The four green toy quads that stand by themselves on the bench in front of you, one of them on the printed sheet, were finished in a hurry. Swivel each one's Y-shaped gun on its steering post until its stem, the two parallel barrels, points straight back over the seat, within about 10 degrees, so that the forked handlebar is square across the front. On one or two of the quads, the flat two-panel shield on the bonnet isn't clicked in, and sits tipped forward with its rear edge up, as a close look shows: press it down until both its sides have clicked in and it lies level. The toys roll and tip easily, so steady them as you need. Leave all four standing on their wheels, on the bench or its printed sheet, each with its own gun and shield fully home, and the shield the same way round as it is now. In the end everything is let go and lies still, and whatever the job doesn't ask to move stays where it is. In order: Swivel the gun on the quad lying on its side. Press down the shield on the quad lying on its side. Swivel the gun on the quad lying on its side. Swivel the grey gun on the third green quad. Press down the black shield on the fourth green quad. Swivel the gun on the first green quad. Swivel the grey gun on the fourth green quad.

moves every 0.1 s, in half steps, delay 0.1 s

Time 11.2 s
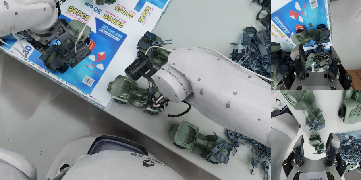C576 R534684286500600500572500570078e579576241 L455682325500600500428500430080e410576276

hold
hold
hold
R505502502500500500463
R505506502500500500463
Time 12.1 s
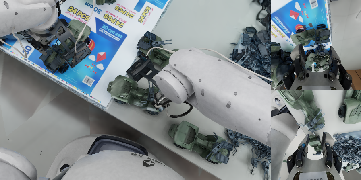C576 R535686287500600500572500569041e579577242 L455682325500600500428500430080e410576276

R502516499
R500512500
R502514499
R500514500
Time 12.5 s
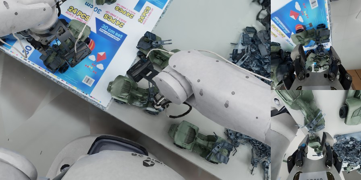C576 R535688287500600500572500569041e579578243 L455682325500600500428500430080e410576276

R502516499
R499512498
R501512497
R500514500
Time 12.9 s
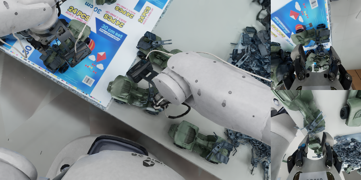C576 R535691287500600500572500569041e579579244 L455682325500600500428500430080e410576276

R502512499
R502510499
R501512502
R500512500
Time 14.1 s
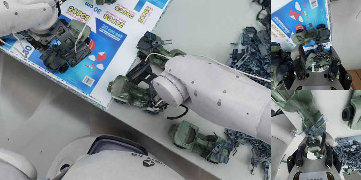C576 R535695287500600500572500569041e579581246 L455682325500600500428500430080e410576276

R500500500
hold
hold
hold
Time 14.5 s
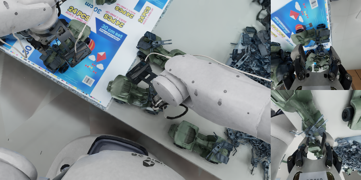C576 R535695287500600500572500569041e580581246 L455682325500600500428500430080e410576276

hold
R500480500
R500458500
R497446503
R497444503
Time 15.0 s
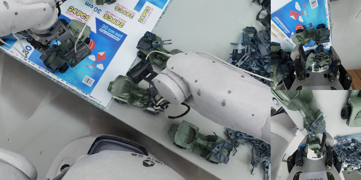C576 R535689287501600499572500569041e580579244 L455682325500600500428500430080e410576276

R493458505503516501509
R491472508503532501509e511498495
R489482509500536500516e506506504
R482484510499536503511
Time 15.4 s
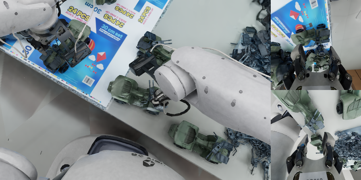C576 R534682288500600500584500554053e581577242 L455682325500600500428500430080e410576276

R481488512500536500516
R480492515500536500511
R480496515500532500516
R483498512500528500512
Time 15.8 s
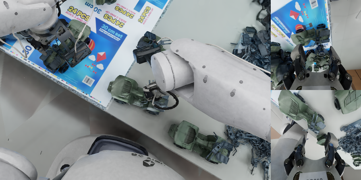C576 R531680290500600499595500530071e580578243 L455682325500600500428500430080e410576276

R486500508500524500507e503512512
R486502508501522502500e506514513
R484504509501522502500
R487504510500522500500
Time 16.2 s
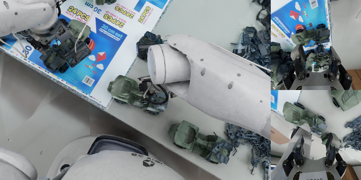C576 R528681292500600500599500513078e579580245 L455682325500600500428500430080e410576276

R489502505500514500500
R494500502
hold
hold
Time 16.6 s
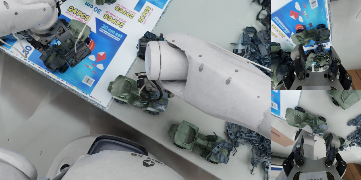C576 R527681293500600500600500507078e578581247 L455682325500600500428500430080e411576276

hold
R497516523500502500473 L514512483502498499471
R495530548500506500473 L529524466501496497471
R500542535500504500475 L518534471498500501474e540478511
R501544513500500500488 L503540488499502503489e547482517
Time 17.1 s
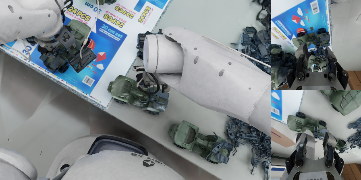C576 R526686299500600500600500504049e576584250 L460686321502600501429502429049e413575277

R502534499498500501494 L494534496499500503495
R499524498 L495526493
R500510500500500500460 L498512496498500501460e522492506
R500504500500500500460 L497504499500500500460e520488502
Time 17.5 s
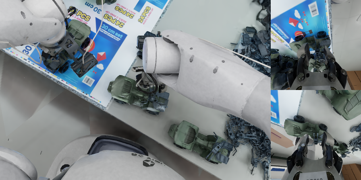C576 R526691299500600500600500504031e576587252 L459691321501600500429501430031e418573279

R500502500500500500470 L496500502500500500469
R500500500500500500487 L498500501500500500487
R502500499500500500487 L500500500500500500487
R502500499500500500487 L500500500500500500487
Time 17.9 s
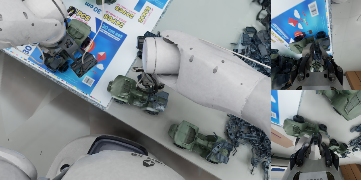C576 R526691299500600500600500504014e576588252 L459691321501600500429501430014e420572280

R500502500 L503502503500482500490
R500504500500498500490 L505504507500466500490
R500504500500494500490e488494498 L505504511501462502490
R500502500499490498490e486494497 L502502510499462503490e540486507
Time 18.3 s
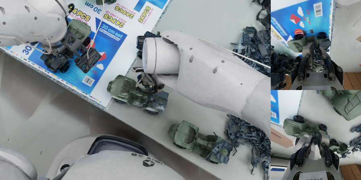C576 R526691299499600500600501506014e576587252 L461691322501600501445501417014e424571280

R500502500499488498490 L502502510499464503490
R497502499500486500490 L500504511501462502490
R497502499502482499490 L498504512500462500490
R496502500501478497490 L498502512500462500490
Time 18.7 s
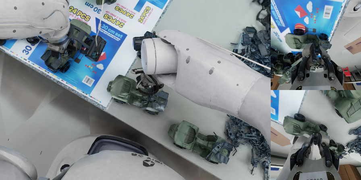C576 R525691299499600500599501517014e574587252 L462691324501600500471501404014e430569281

R495502498499476498490 L497502512501462502490
R495502498500474500490 L497504512499462503490
R495502498502470499490 L497502512499462503490
R494502496501468497490 L495502513501462502490
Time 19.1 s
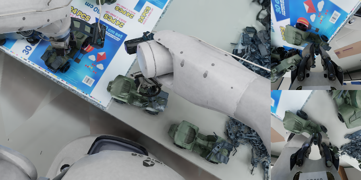C576 R524691298499600500594501535014e573587252 L462691327501600500499500400014e434568282

R493502494499466498490e505510507 L494502511500462500490e498506505
R493502494499464498490e510514509 L494502511500462500490e494508507
R489502494501464502490 L497502512500462500490
R489502494501464502490 L497502512500462500490
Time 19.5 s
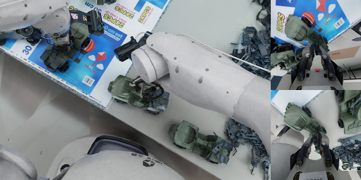C576 R522691297500600500581500558014e573587252 L461691329501600500528500404014e435568283

R492502491500464500490 L494502511500462500490
R493502490499464498490 L491502510500462500490
R493502490499464498490 L491502510499462503490
R493502490499464498490e509510507 L491502510499462503490e485510506
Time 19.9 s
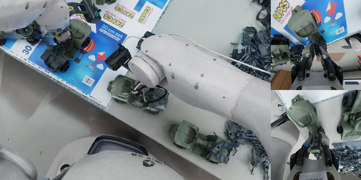C576 R520691296500600500563500578014e573588253 L460691331501600500554500416014e436569283

R497502493500478500490e513512505 L494502507500478500490e483510505
R494502492499480503490 L498502505501478497490
R495502489500468500490 L494502507500466500490
R497502493500478500490 L493502503500478500490
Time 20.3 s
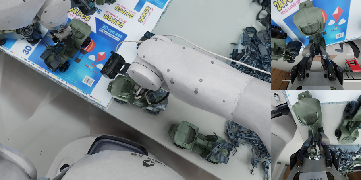C576 R520691295500600500546500589014e574588253 L459691332500600500571500429014e435570284

R497502493500480500490 L492502506500478500490
R496502491500470500490 L490502507500468500490
R497502493500478500490e509510505 L491502504500478500490
R498502496500494500490e509510505 L496502500500492500490e486506502
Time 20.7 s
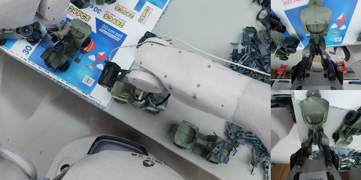C576 R519691293500600501531499595014e574588253 L458691333500600501581500442014e434571284

Le487506501
hold
hold
hold
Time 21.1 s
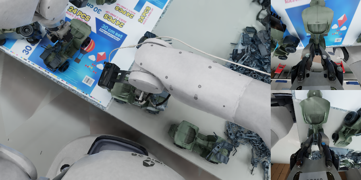C576 R519691293500600501532500595014e575589253 L458691334500600501582500443014e433571284

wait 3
R501502497499498498530 L500502500500500500530
R501502497499498498530 L500502500500500500530
R499502498500500500524 L500500500500500500524
R500500500500500500507 L499498503500500500507
hold
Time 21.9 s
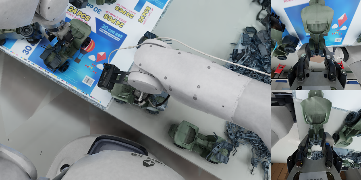C576 R519691293500600500531500595042e575589253 L458691333500600500582500443042e432571284

hold
hold
R501472502500500500508 L500474500500500500508
R501446502500500500508 L500448500500500500508
R514446492505490502512 L531450506502512499512
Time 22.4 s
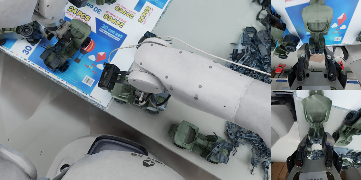C576 R519687293501600499531500595049e577587252 L458686333500600500582500442049e433570283

R532460478508478503509 L557466506502526499509
R538474471505478502505e556484469 L559478505500528500505e518500507
R539480470503478503508e559490470 L561486506500526500508e518508512
R541484465503474503508 L570490507500528500508
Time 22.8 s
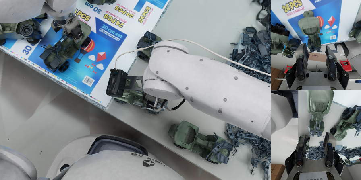C576 R527680288499600504516496599059e585583245 L469681334500600500570500429059e436568283

R539486468505478502505 L565492505500526500505
R542488467503478503509 L563494505500526500509
R547490462503474501508 L568496506500530500508
R542492467503478501505 L565498505500526500505e528516519
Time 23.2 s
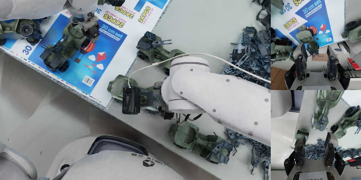C576 R536678282496600507497493600070e596582238 L482680335501600500554500416070e442570285

R541494465500478500508 L564500503500526500508e526520519
R548496464500474500508 L571502504500528500508
R543496468500478500505e557524465 L565502505500526500505
R541498465498480501500e557530465 L565504505500526500500
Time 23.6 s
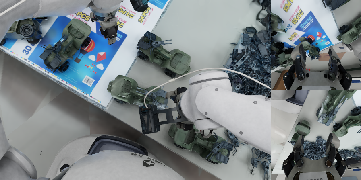C576 R545677275496600507481493598078e607584230 L495679336501600500538500407078e449573289

R542498462496474502500 L568504506500528500500
R540500466496478500500 L564504503500526500500e534528518
R540500467494480501500 L564508503500526500500e532532519
R546502465492476501500 L573510503498530501500
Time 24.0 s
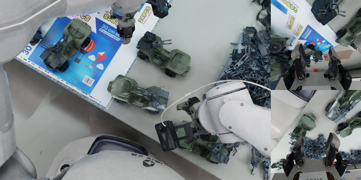C576 R554677268495600502464496593078e616588223 L508680338501600500519500402078e457578291

R539502470494480501500 L566510502500526500500
R544502466491480499500 L565514505500526500500
R524502479494486502500 L538512503500516500500
R552500469491482495500e389360439 L546516500500518500500e526532510
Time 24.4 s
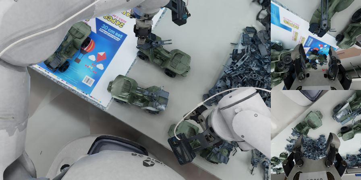C576 R557677264492600498451498587078e615584216 L519682338500600500502500400078e465584293

R564500466489482494500e414402446 L547514504500520500500
R568502460485478496500e439438454 L538512497497512499500
R561504461486480497500e471470469 L511504500
R546506469489484500500
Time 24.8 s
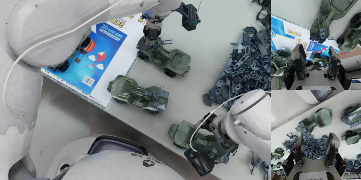C576 R569678258496599489438506578078e604570209 L525684339500600500494500400078e469588294

R521504482494492501500
R513504486494494502500e487490495
R517506484494490502500e481486497
R520506487496492500500
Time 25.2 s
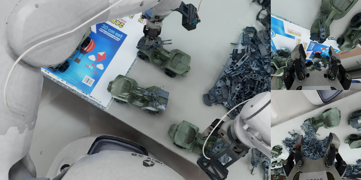C576 R573679254495599485432508573078e603569207 L525684339500600499494499400078e469588295

R515506489496494500500
R509504490496494502500e475484502
R508504492496496502500e462476503
R514502492497496499500
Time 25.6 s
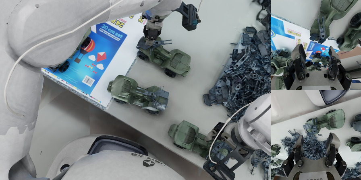C576 R575680252496598482429510569078e600567207 L525684339500600499493499400078e469588294

R510502493497496499500
R508502494496496502500e464482507
R505502496e449476509 Le492506506
R510500498 Le492506506
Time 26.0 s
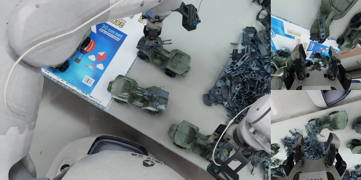C576 R577681251496598480426510567078e595565208 L525684339499600500493499400078e469588295

hold
hold
hold
hold
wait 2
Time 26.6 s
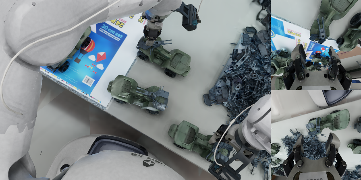C576 R577681251496598480427511567078e593564208 L525684339500600499493499400078e469589295

hold
hold
L498504501502500499468
L497506499502500499468
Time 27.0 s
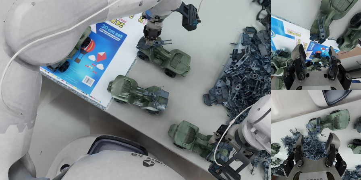C576 R577681251496598480427511567078e592564208 L525684339500600500493500400068e468589295

L497508497500502500479
L496508500502502499495
L497510499
L497510499
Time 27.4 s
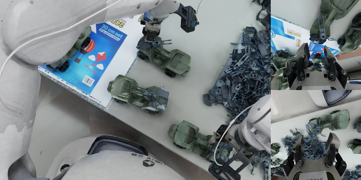C576 R577681251496598480427511567078e592564208 L525686339501600501493501400047e468589295

L500510500
L500514500
L500510500
L502510499
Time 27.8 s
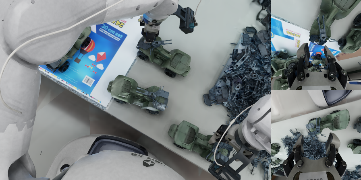C576 R577681251496598480427511567078e592564208 L524688339501600501493501400047e468590296

L502510499
L502514499
L502514499
L502512499
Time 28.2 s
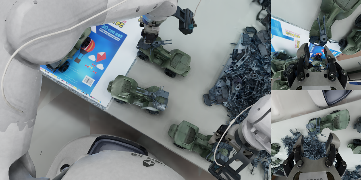C576 R577681251496598480427511567078e592564208 L524690339501600501493501400047e468591296

L502512499
L502512499
L502508499
L502508499e496510506
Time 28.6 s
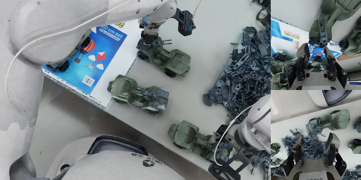C576 R577681251496598480427511567078e592564208 L524692339501600501493501400047e468592297

L502510499e496512506
L501510497
L500508500
L500506500
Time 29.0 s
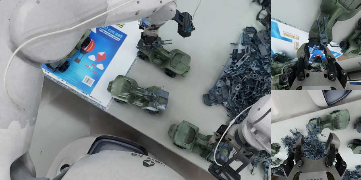C576 R577681251496598480427511567078e592564208 L524694339500600501492501400047e468593297

L502506499
L500508500
L500510500
L500510500
